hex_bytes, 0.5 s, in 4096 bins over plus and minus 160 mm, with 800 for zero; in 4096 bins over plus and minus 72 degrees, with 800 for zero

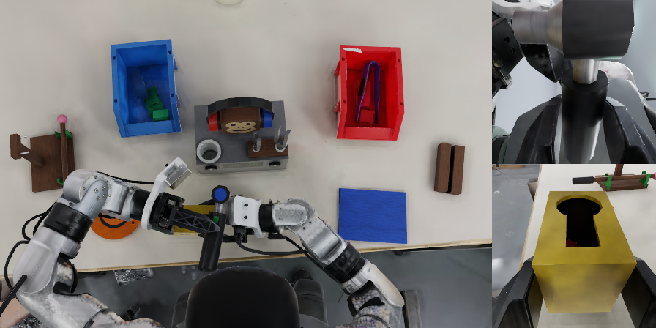R -73 858 124, -96 28 1, 1 1 100, 48. L -50 750 100, 95 -1 -30, -4 -99 -10, 28. Camera 922, 0 97 26, 100 0 0

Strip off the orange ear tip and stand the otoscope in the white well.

7557F283880D7FC7F68CA8057FB8007FF800800D43
